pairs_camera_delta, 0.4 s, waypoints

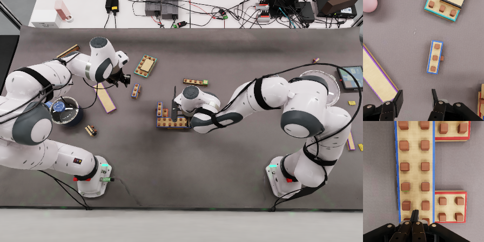R 42 -1 1227, 1 35 94, 2 -94 35, 0. L -336 -201 1187, 0 34 94, 100 2 -1, 49. Camera 1214, -1 -34 -94

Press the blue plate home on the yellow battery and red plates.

R: position x=+6 y=+13 z=+29 rotation rx=-0.6 ry=+1.4 rz=-0.5 grip=-1 | L: position x=+0 y=+0 z=+0 grip=-1
